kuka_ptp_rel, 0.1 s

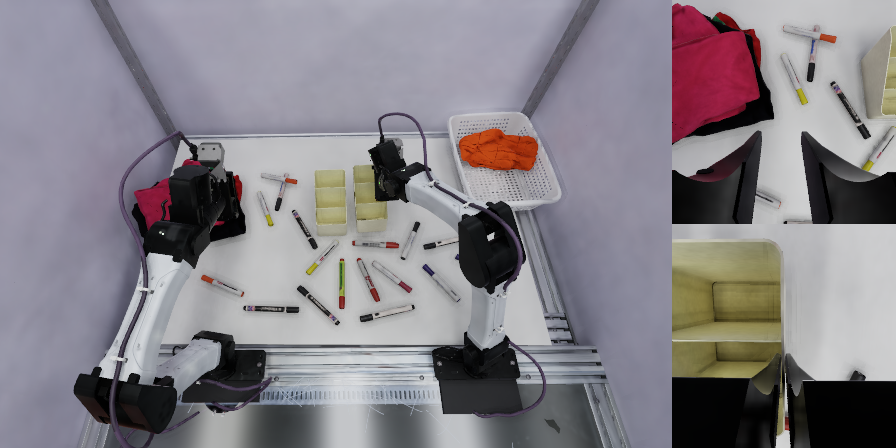R joints 28 113 88 -30 17 20, 446 -111 106, 62 0 -78, 3 -100 3, 2. L joints -9 59 64 -36 -8 -4, 314 275 284, 86 0 -51, 0 -100 -1, 32. Camera -160 16 970, 51 1 -86, 0 -100 -2

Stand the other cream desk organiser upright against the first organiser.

R: PTP_REL {A1 -0.08, A2 0.04, A3 -0.03, A4 0.09, A5 -0.15, A6 -0.13}
R: GRIP(0.0)
L: GRIP(32.1)
